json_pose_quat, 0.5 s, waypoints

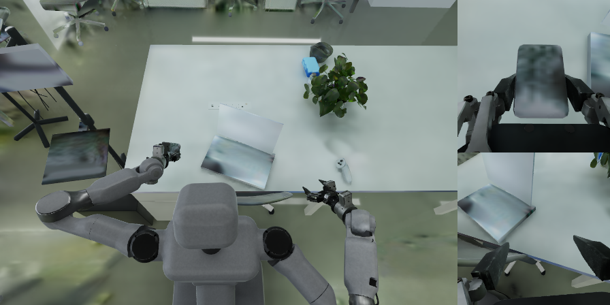R 298 -448 219, 75 31 -59, 39 -92 1, 88. L 515 229 148, 70 -11 -70, -16 -99 0, 60. Camera -141 -45 1325, 48 -1 -88, -1 -100 1
{"right": {"position": [0.298, -0.448, 0.219], "rotation": [0.085, -0.872, -0.180, -0.446], "gripper": 0.088}, "left": {"position": [0.515, 0.229, 0.148], "rotation": [0.031, 0.920, -0.073, 0.384], "gripper": 0.060}}

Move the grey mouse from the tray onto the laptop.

{"right": {"position": [0.299, -0.447, 0.219]}, "left": {"position": [0.534, 0.034, 0.106], "rotation": [0.096, 0.893, -0.233, 0.372], "gripper": 0.019}}
